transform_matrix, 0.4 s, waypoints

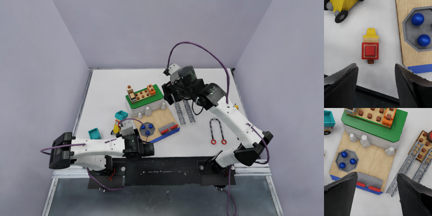R 281 -38 325, 60 55 -58, 68 -73 1, 56. L 127 170 104, 72 25 -65, 34 -94 3, 56. Camera -173 14 950, 51 -2 -86, -1 -100 1
right matrix: 0.415 0.684 0.600 0.281 0.404 -0.729 0.552 -0.038 0.815 0.013 -0.579 0.325; gripper: 0.056
left matrix: 0.608 0.345 0.715 0.127 0.244 -0.938 0.245 0.170 0.755 0.025 -0.655 0.104; gripper: 0.056

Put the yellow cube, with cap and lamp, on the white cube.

right matrix: 0.423 0.693 0.584 0.275 0.412 -0.721 0.558 -0.041 0.807 0.004 -0.590 0.325; gripper: 0.055
left matrix: 0.584 0.335 0.740 0.131 0.197 -0.942 0.271 0.179 0.788 -0.012 -0.616 0.107; gripper: 0.055
